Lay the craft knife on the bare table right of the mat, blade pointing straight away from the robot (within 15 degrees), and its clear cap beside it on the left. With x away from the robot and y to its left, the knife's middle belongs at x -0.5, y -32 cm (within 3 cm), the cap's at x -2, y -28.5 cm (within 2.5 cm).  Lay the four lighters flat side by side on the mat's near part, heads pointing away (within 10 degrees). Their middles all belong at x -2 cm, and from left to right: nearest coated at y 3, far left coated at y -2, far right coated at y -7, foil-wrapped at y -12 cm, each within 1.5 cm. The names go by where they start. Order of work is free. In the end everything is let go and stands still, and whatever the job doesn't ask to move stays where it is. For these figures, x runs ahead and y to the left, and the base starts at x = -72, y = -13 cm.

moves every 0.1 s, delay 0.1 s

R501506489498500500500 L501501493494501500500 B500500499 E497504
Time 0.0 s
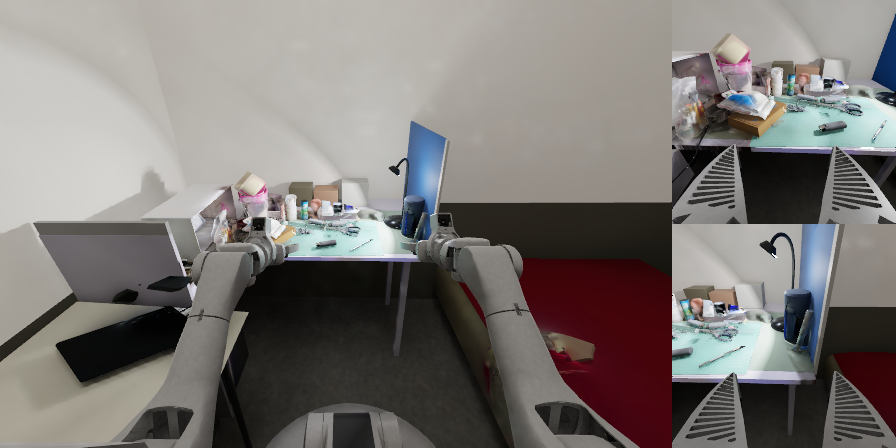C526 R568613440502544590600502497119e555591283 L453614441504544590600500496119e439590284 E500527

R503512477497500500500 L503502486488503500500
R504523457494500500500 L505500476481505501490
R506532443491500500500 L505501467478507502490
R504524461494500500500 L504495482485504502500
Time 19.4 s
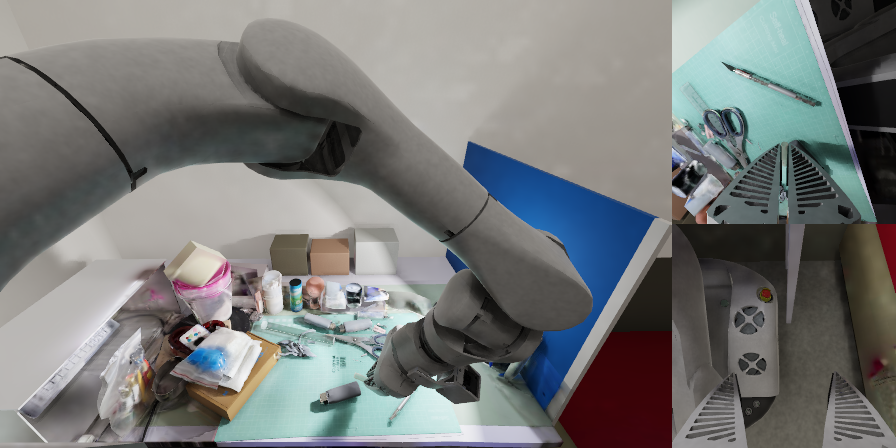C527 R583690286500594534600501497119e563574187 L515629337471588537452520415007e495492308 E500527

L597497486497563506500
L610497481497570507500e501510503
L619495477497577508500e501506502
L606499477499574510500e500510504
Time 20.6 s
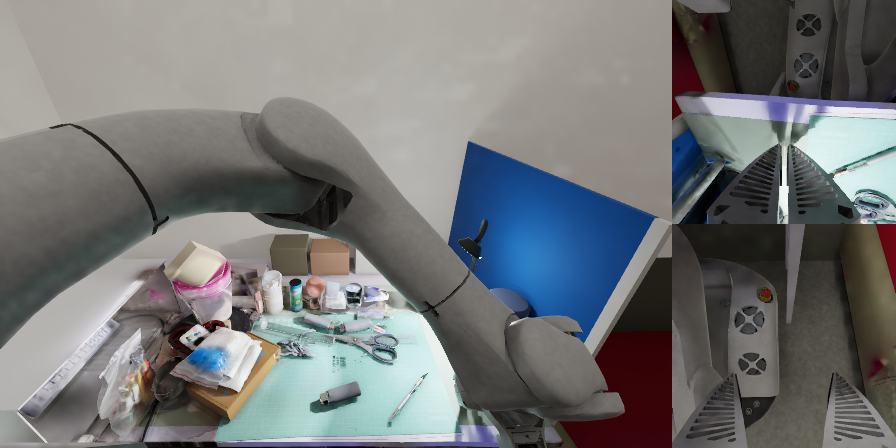C527 R583690286500594534600501497119e563574187 L563638334509589545400509501007e495505311 E500527

Le496509505
L499502498
L500501498
L501501498
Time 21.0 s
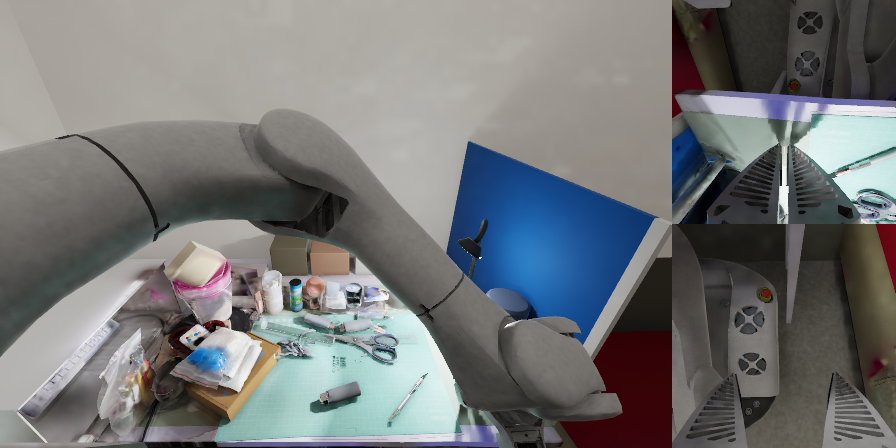C527 R583690286500594534600501497119e563574187 L564638335509589545400510501007e494507313 E500527

L500501498
L500501498
L501500498
L501500498499500500511
L500500498499500500511
L499487498499501500508
L498473498
L476473503492519505500e450468524
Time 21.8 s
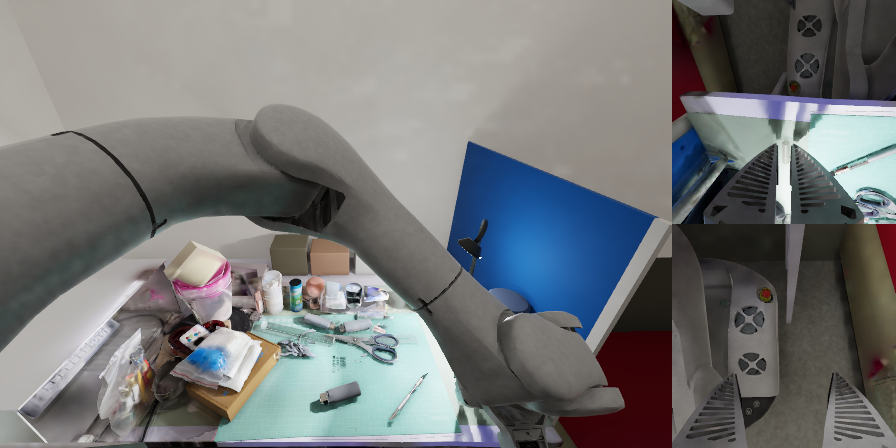C527 R583690286500594534600501497119e563574187 L563635334510589544401510502016e491505314 E500527

L454480506485536509500e421458531
L447487511485540511506e427462523
L454489508488533509506e449471511
L453494507488533510500e466480505
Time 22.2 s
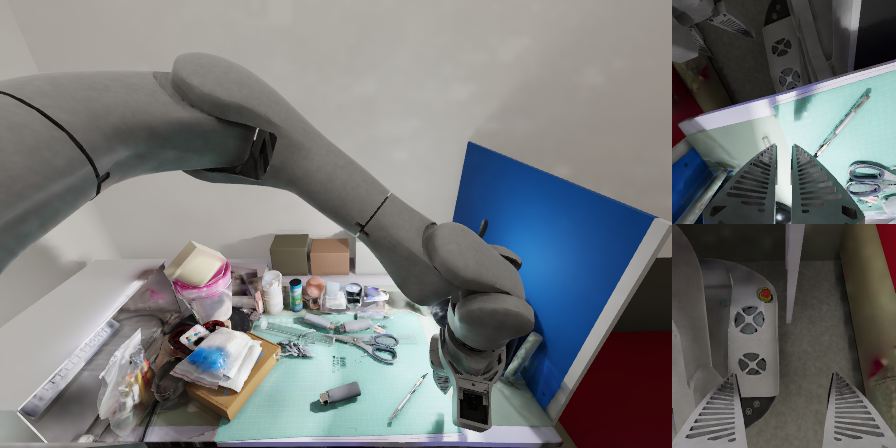C527 R583690286500594534600501497119e563574187 L553630334514595527407503536019e475494321 E500527

L461495507491525509500
L466497506493522509500
L469498505494522509500
L482499504497513506500
